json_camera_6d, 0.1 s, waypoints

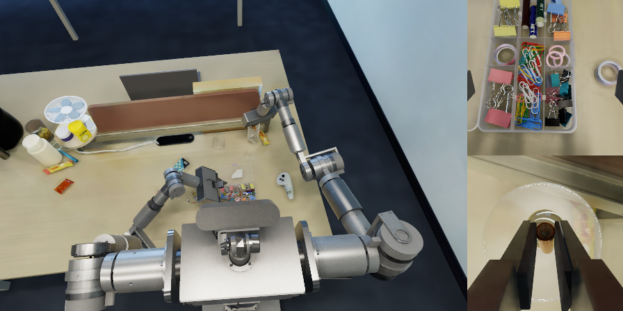R 103 -158 1363, -12 21 97, 92 -35 19, 10. L -38 163 1230, 65 31 69, 13 86 -50, 80. Camera 1237, -2 -51 -86
{"right": {"position": [0.103, -0.158, 1.363], "rotation": [-0.376, -0.914, 0.153, 0.919, -0.346, 0.191], "gripper": 0.010}, "left": {"position": [-0.038, 0.163, 1.230], "rotation": [0.745, -0.419, -0.519, 0.131, 0.855, -0.502], "gripper": 0.080}}

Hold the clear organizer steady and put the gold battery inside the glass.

{"right": {"position": [0.102, -0.150, 1.377], "rotation": [-0.373, -0.921, 0.113, 0.918, -0.349, 0.190], "gripper": 0.006}, "left": {"position": [-0.038, 0.164, 1.231], "rotation": [0.742, -0.425, -0.519, 0.135, 0.852, -0.505], "gripper": 0.080}}
